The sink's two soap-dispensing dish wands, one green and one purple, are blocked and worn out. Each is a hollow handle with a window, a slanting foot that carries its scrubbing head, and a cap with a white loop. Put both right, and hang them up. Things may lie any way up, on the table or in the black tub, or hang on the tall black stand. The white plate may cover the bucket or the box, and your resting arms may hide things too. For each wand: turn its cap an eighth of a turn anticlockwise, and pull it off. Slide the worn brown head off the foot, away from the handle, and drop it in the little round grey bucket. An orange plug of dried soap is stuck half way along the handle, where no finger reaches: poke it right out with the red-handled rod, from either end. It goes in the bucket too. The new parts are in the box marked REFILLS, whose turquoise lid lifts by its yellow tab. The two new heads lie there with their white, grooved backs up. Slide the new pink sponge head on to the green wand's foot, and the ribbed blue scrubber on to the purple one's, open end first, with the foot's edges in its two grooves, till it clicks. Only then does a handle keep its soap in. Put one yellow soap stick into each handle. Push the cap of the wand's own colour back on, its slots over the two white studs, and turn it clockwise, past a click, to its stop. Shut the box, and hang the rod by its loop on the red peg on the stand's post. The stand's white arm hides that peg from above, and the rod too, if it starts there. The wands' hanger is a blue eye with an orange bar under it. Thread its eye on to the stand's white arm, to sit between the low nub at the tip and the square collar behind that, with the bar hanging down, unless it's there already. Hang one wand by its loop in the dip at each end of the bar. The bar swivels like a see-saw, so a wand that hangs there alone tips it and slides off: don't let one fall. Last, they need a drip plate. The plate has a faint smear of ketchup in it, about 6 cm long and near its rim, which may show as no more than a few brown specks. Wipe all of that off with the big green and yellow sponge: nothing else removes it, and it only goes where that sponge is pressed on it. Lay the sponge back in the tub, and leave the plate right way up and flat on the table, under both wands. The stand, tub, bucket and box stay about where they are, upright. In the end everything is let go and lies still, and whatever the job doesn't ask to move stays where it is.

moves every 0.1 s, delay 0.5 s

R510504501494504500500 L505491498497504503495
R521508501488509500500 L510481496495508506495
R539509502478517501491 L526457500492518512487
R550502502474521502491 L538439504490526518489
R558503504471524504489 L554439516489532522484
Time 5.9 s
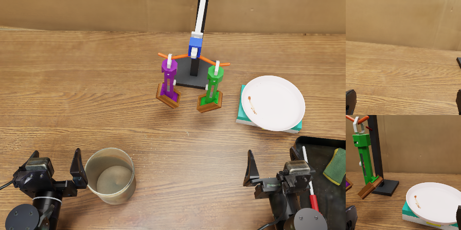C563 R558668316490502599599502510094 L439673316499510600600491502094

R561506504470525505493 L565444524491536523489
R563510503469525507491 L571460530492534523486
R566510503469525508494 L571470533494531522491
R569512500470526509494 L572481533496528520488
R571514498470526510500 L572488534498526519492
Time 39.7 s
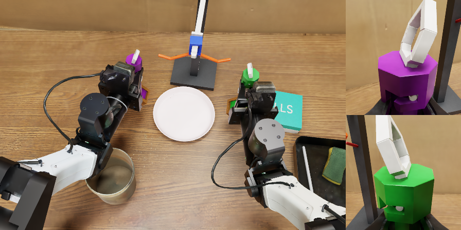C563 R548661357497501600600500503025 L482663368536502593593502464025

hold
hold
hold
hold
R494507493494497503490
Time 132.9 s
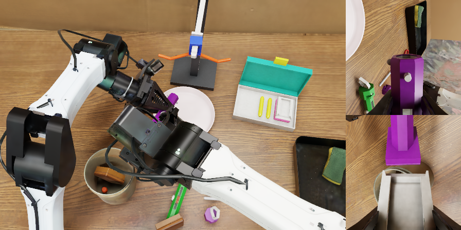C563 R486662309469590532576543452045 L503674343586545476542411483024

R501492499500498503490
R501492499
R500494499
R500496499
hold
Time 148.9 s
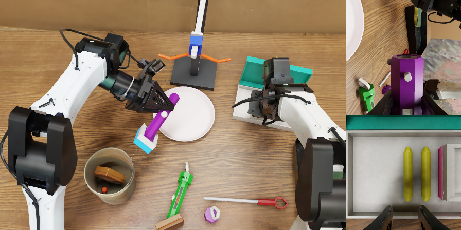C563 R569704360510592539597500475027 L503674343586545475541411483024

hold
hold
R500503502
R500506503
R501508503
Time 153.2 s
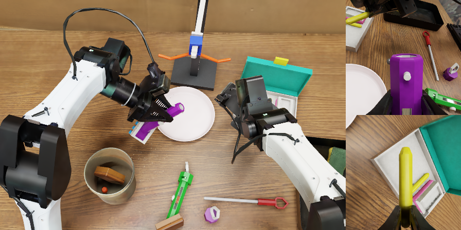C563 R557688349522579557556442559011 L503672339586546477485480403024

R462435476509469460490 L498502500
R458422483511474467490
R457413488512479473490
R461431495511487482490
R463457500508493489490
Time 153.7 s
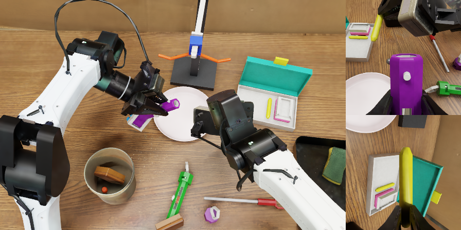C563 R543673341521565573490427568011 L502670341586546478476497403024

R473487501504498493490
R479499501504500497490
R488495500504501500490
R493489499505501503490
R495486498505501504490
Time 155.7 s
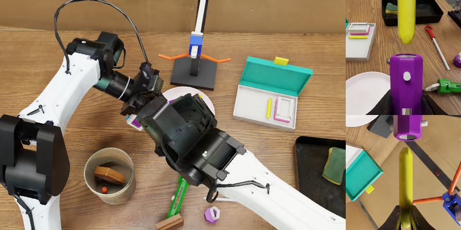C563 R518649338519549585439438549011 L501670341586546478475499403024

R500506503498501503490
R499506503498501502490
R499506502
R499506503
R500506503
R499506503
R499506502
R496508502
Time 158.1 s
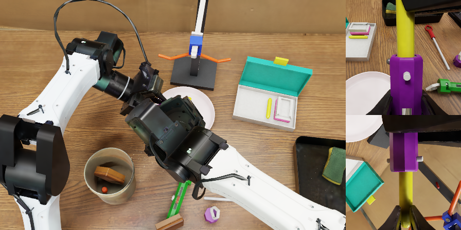C563 R512655339517551584442436551011 L501670341586547478476499403024

R497507499
R497507499
R497507499
R498507499
R499506499
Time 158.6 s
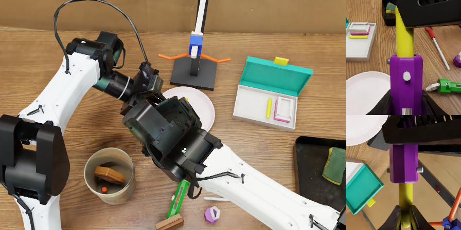C563 R511657340517551584442436551011 L501670341586547478476499403024

R500505499
R500504499
R501504499
R501503499
R501502500
hold
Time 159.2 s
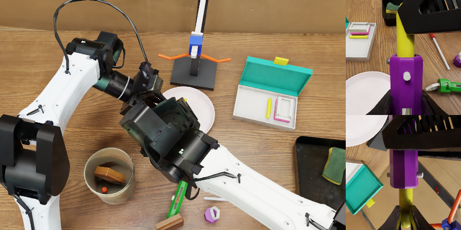C563 R510657340517551584441436550011 L501670341586547478476499403024

hold
hold
hold
hold
hold
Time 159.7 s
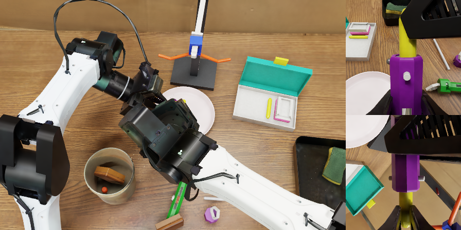C563 R510658340517551584441437550011 L501670341586547478476499403024

hold
R501500500500500500525
R501500500500500500525
R501500500500500500519
hold
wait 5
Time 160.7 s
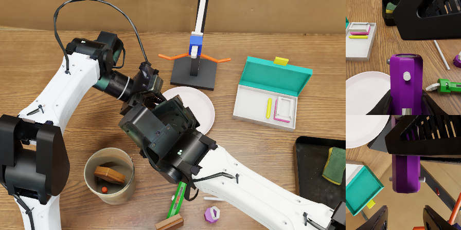C563 R510658340517551584441437550035 L501670341586547478476499403024

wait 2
R499494492
R498490483
R496482472
R492472466503501506500
R497475465500509520500
R503484467497517533500
R509500471493525542508
R510512473490529547508
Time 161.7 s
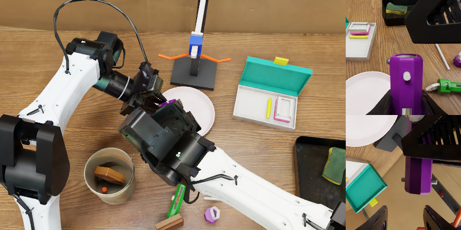C563 R510660336520553582437442552035 L501670341586547478476499403024

R511520471487532547508
R515527468484535543505
R516530467482538540506
R516530467481540538500
R516528465481542536506
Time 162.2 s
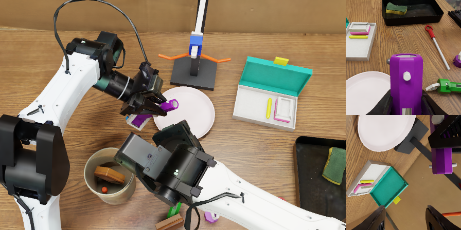C563 R513660323520562576456437564041 L501670341586547478476499403024

R515527464481543533505
R513525463481545530506
R513525463480546528500
R512522463480547525505
R511521462480548522500
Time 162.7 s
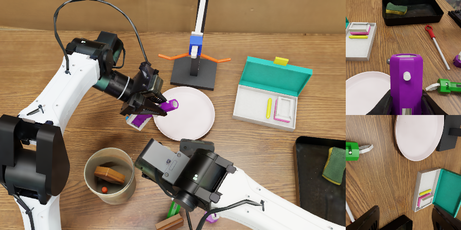C563 R519671311516582555517443580052 L501670341586547478476499403024

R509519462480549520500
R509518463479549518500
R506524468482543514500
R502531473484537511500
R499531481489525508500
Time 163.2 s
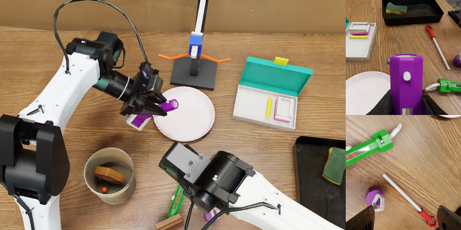C563 R526682298511595528571473565061 L501670341586547478476499403024

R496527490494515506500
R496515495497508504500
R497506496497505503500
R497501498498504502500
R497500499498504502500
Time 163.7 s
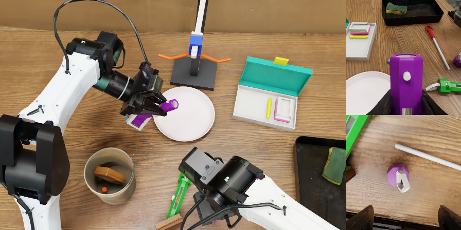C563 R531693286505600503597494523062 L501670341586547478476499403024

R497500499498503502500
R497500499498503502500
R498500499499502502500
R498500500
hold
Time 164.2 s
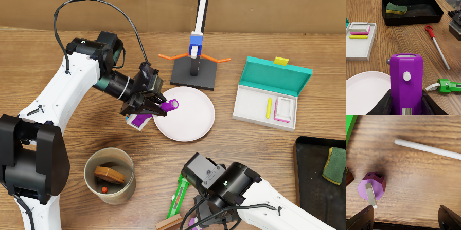C563 R531698284503600501599497516062 L501670341586547478476499403024

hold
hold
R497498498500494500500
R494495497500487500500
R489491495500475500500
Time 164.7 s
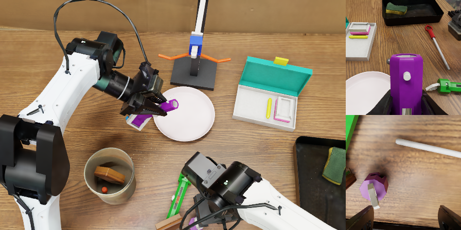C563 R530698284501600500599499513062 L501670341586547478476499403024

R484486494501464500500
R479481494501456501500
R478479494502452502500
R478479493502450502500
R478478492502448501500
R480493493501455501500
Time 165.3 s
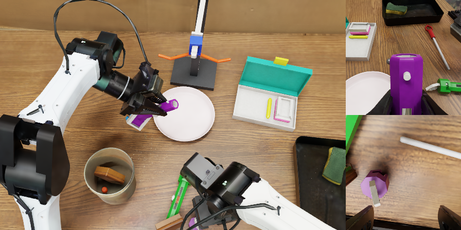C563 R529698284501600499597499524062 L501670341586547478476499403024

R483508495501462501500
R490518496501474500500
R496523495500483499500
R501516495500490498500
R501507496500493498500
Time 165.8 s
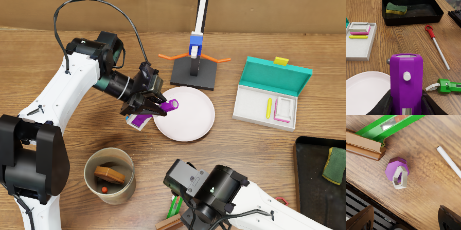C563 R522692280501600500570500571062 L501670341586547478476499403024

R500502496500494499500
R499501497500495499500
R499501497500495499500
R499501497500496499500
R499501498500496499500
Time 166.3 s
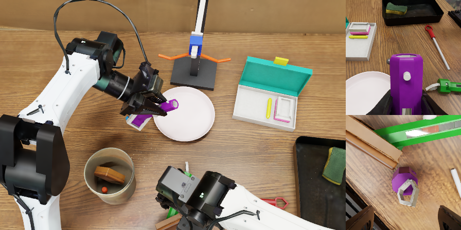C563 R519698280499600500552500586062 L501670341586547478476499403024

hold
hold
hold
hold
R501506500500501501500
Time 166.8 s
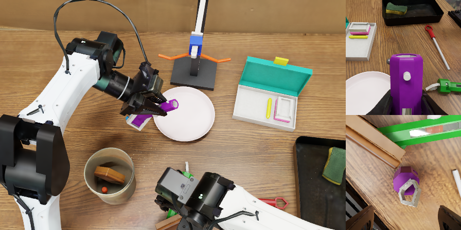C563 R519698279500600500549500587062 L501670341586547478476499403024

R502513501
R503519501500501501500
R504521501
R505522501499501501500
R505521501
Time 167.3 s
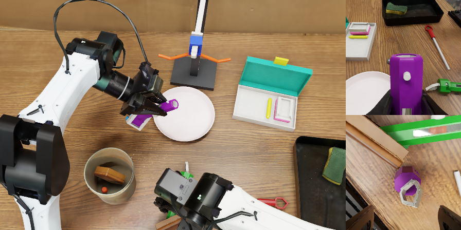C563 R519699279500600500547500588062 L501670341586547478476499403024

R505518501
R504516501
R503510501
R503508501
R502508502
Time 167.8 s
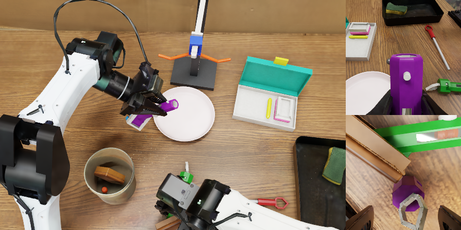C563 R519707279498600501546500589062 L501670341586547478476499403024

R502509502
R503510501
R503510501
R503508501
R503505501
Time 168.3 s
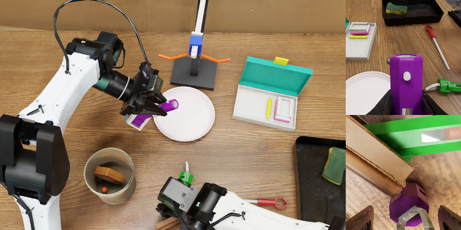C563 R519712279498600501545500589062 L501670341586547478476499403024

R502502502
R502501502
R501501502
R501501502
R501501501
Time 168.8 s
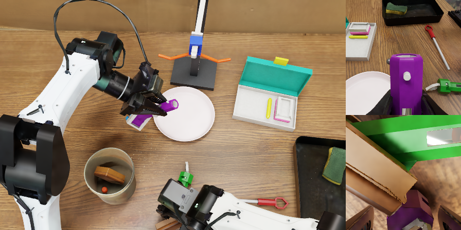C563 R519715279498600500545500589062 L501670341586547478476499403024

R501501501500502501460
R501500500500501501460
R501500500500501500460
R500499500500500500465
R500499500500500500464
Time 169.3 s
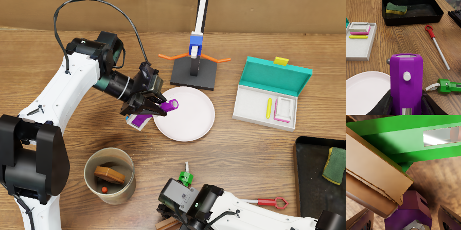C563 R520716279498600500546501589062 L501670341586547478476499403024

R500499500500500500464
hold
hold
hold
hold
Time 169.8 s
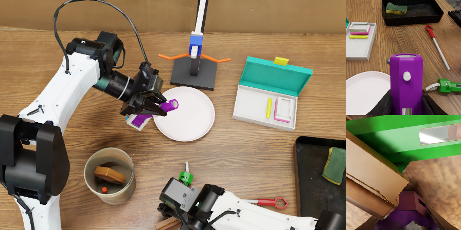C563 R520716279498600500547501588036 L501670341586547478476499403024

R500490500 L498503493505500502490
R499480500 L496505486509501505490
R497464503501502503490 L493504481512501507490
R489451509502505508490 L491497481515501508490
R488446516501517515490 L494494487513501506490
R490448520499528521490 L496495492508501504490
R491448526497536524490 L498497496505501503490
R489447530495538526490 L499497497504501502490
R486444538494538528490 L499496497504501502490
R485441542493538529490 L500496497504501501490
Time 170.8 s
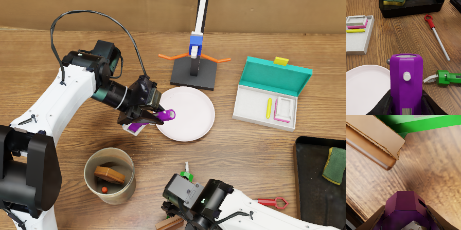C563 R523706278499600497550503586036 L499674337584552482476506403024

R482439548493536529490 L500495498504501501490
R480437552492534530490 L500496499503501500490
R479440555491531529490 L500498500
R478442557491529529490
R475445557493526527490
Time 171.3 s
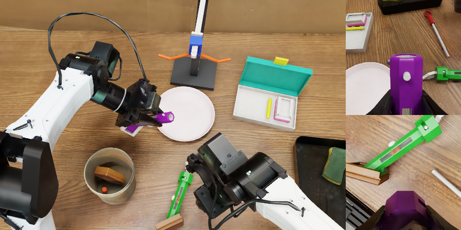C563 R522688292470595503582525552036 L498674335582554483475508403024

R475449556493524526490
R471471541493517519490
R468491527494511513490
R471505514495506507490
R473510507496502504490
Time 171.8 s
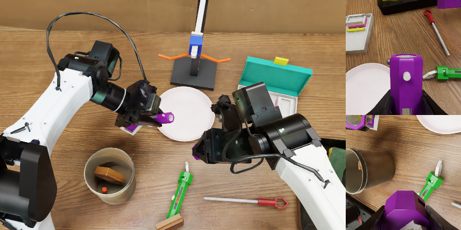C563 R518666315443580518582556511036 L498673335582555484474511404024

R483511502496501501490
R490511500496501500490
R494507500
R494505500
R494504500
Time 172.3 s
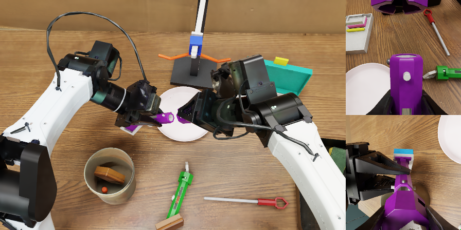C563 R509658331432567529569572494036 L498673335582555484474511404024

R494504500
R496504500
R498503500
R499502500
hold
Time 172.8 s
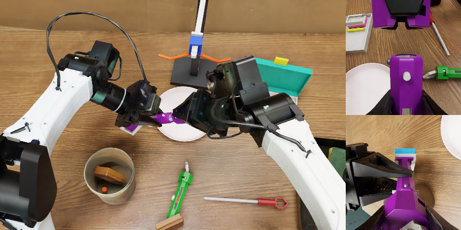C563 R506660332431567527568573491036 L498673335582555484474511404024

hold
hold
hold
R498502500
R497504500500500501490
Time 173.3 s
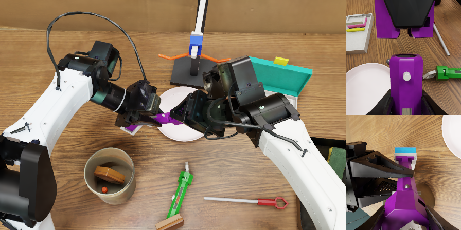C563 R505660332432568527568572491036 L498673335582555484474511404024

R496506500500501502490
R497507500
R498504499
hold
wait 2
R499499500
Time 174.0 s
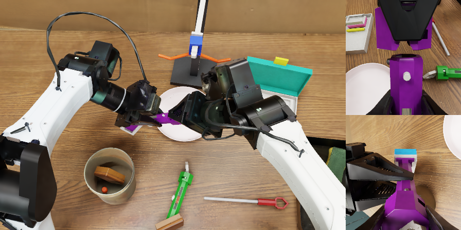C563 R504662332431567528568573492036 L498673335582555484474511404024

R498500500
R498501500
R498502500
R498503501
R498503501
R498503501
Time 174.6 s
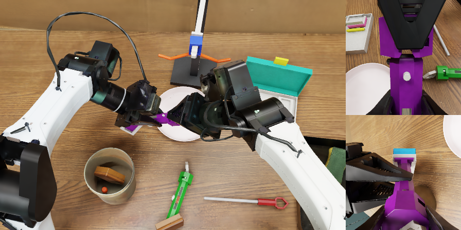C563 R503663332431567528567574491036 L498673335582555484474511404024

R499502500
hold
hold
hold
R497503501
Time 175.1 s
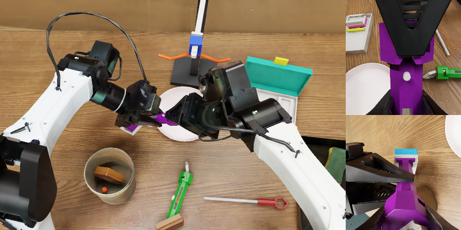C563 R503663332431566528567574491036 L498673335582555484474511404024

R495505502
R496505501
R496505501
R495504501
R496504501
R495505501
R495505501501500500490
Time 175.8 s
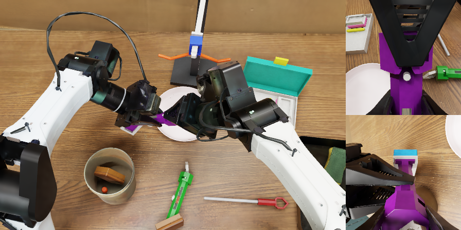C563 R501665333431567528567574491036 L498673335582555484474511404024

R496504501
R498502500
R498501500 L501498500
R498501500 L501498500
R498501500 L501498500
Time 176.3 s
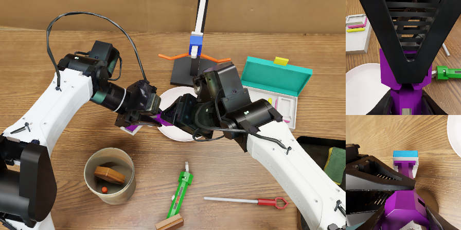C563 R500666333431566528567574491036 L498673335582555484474511404024

R498501500 L501498499
R498501500 L501498499
R499501500 L501498499
L501498499
L502498499
L502498500
L502498499
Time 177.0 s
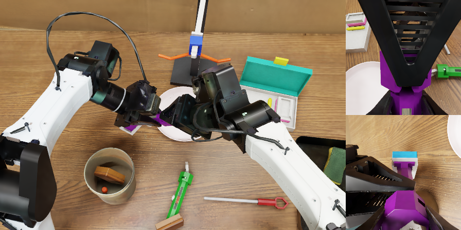C563 R499667334431566529567573492036 L498673335581556485474511404024

R500501500494505502490 L502498499
R500501500489510504490 L502498499
R500501500482517507490 L501498499
R501501500476522509490 L501499499
R502501500473525510490 L502498499
R503501500470527511490 L502498499
R502500500469528512490 L502499499
R502500500469529512490 L502499499
R503500500472525510490 L502499499
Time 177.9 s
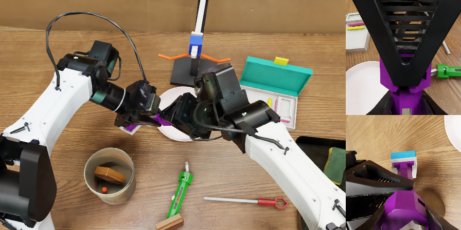C563 R499667334431566529563575478036 L497673335581556485475511404024

R503500500476522509490 L502498499
R503500500484515506490 L502499499
R503500500490509504490 L501499499
R503500500494505502490 L501499499
R503500500496504501490 L501499499
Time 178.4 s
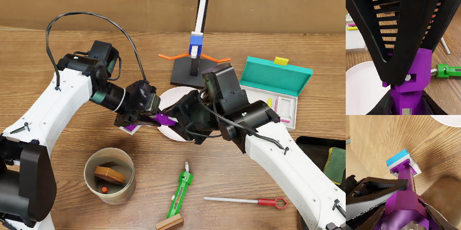C563 R499667334431566529539568438036 L497673335581556485475511404024

R503500500496504501490 L501499499
R503500500496504501490 L501499499
R503500500496504501490 L501499499
R503500500496504501490
R503500500496504501516 L501499499
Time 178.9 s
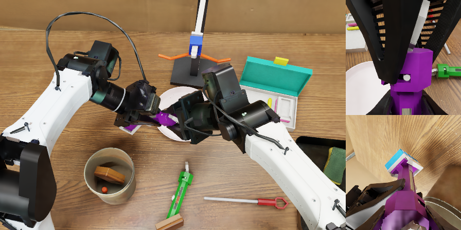C563 R499667334431566529526560425036 L497673335581556485475511404024

R503500500496504501516
R503500500496504501514
R504499500498502500500 L494505503501498504490
R504499500 L494505503501498504490
R504499501 L494505503501498504490
R503499501 L494505503501499504490
R503498501 L495505503501499504490
R506494499 L495505503501499504490
R510489498 L496504502501499504490
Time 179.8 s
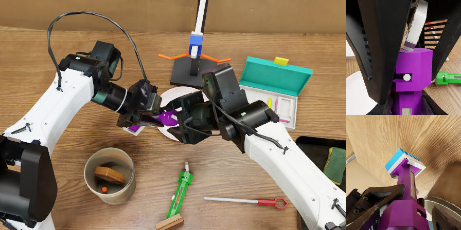C563 R499667334431567529524558422051 L499671334584552483474511404024

R516480496 L497504502501499503490
R521472495503500502500 L498502501
R528460493505499502500 L497501502
R530454490506498503500 L495501503
R534452490507501503500 L490504508495494504490
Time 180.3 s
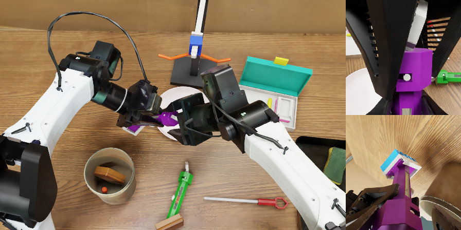C563 R500668333432568527524556420051 L499672335583553483474511404024

R535452492509505504500 L487507511490491507490
R539455496510510503500 L484513517481485513490
R544459497509514503500 L482520523473480517490
R546467499508517502500 L478531526467474521490
R547473499507519501500 L476536527465470523490
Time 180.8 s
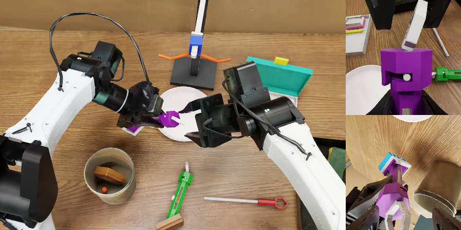C563 R511663329435571525522550417051 L499673335581556484474511404024

R542481498505518501500 L475535526466466524490
R539489497502517500500 L475533525467464525490
R530496497501513500500 L474533523469462525490
R522498497500510500500 L474534523470460525490
R513498497501506500500 L474535520473457525490
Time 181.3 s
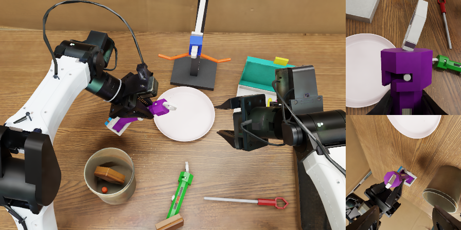C563 R529651327440569541506555417051 L491676343573567487497484401024

R507498497501503500500 L474536519475456525490
R504498498 L476535517477454525490
R503498498 L478534516480453525490
R503498498 L479534513482452525490
R503498498 L480533511485451524490
